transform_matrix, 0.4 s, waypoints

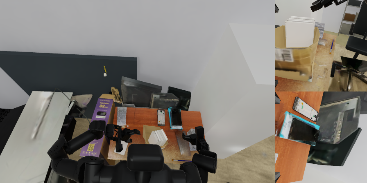R 365 -337 197, 81 18 -56, 26 -96 6, 107. L 294 38 180, 3 -87 -49, -23 47 -85, 107. Camera -86 23 1310, 57 3 -82, 6 -100 1
right matrix: 0.531 0.259 0.807 0.365 0.196 -0.964 0.180 -0.337 0.824 0.062 -0.563 0.197; gripper: 0.107
left matrix: -0.973 -0.229 0.032 0.294 -0.140 0.474 -0.869 0.038 0.184 -0.850 -0.494 0.180; gripper: 0.107

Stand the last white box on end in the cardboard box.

left matrix: -0.612 -0.709 0.351 0.272 -0.457 -0.045 -0.888 0.091 0.645 -0.704 -0.297 0.135; gripper: 0.106
